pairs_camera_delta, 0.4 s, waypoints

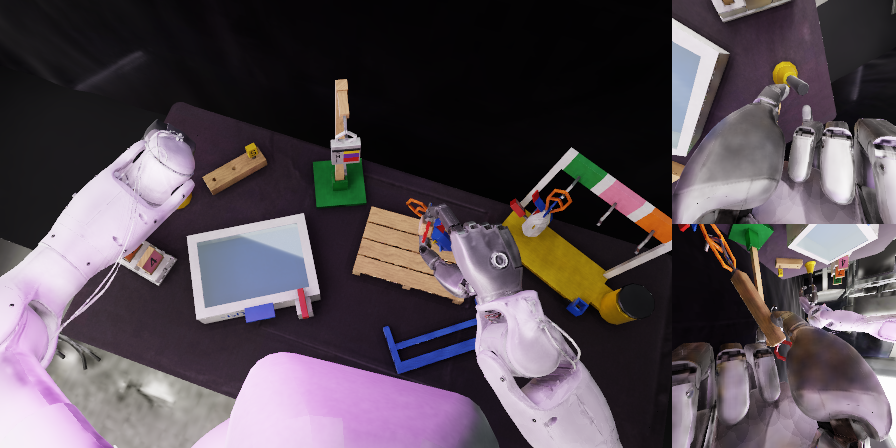R 140 7 779, -47 -35 81, -28 93 24, 16, tips -47 -81 193, -46 -107 194, -27 -77 97, -7 -80 91, 11 -88 81. L -334 -105 998, -50 31 81, -5 -94 33, 35, tips -50 72 194, -49 116 195, -27 77 97, -6 80 92, 12 87 83. Camera 1032, 0 -34 -94

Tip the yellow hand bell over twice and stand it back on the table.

R: position x=+19 y=+4 z=-14 rotation rx=+0.7 ry=+0.3 rz=-0.1 grip=-16 index index_x=+0 index_y=+1 index_z=+0 | L: position x=+0 y=+0 z=+0 rotation rx=+0.0 ry=+0.0 rz=+0.0 grip=+2 thumb thumb_x=+0 thumb_y=+0 thumb_z=+0 index index_x=+0 index_y=-1 index_z=+0
